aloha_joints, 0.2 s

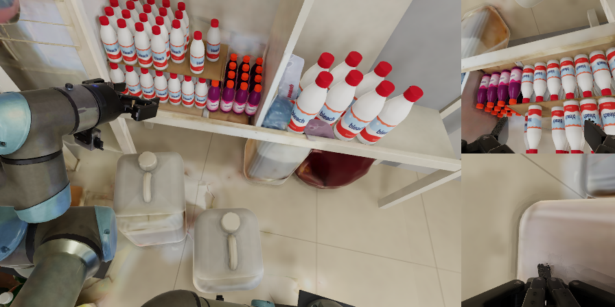R joints 187 0 135 -230 -129 -194, 6 -121 115, 62 13 -77, 72 30 63, 0. L joints -72 -35 -152 -32 65 17, 354 235 712, 80 -18 -57, 19 98 -3, 88. Camera -6 -8 1201, 49 0 -87, 25 -96 14
[-1.262, -0.609, -2.660, -0.556, 1.137, 0.292, 1.00, 3.256, 0.005, 2.353, -4.008, -2.256, -3.390, 0.00]

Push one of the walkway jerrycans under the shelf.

[-1.262, -0.609, -2.660, -0.556, 1.137, 0.292, 1.00, 3.238, 0.016, 2.347, -4.027, -2.252, -3.413, 0.00]
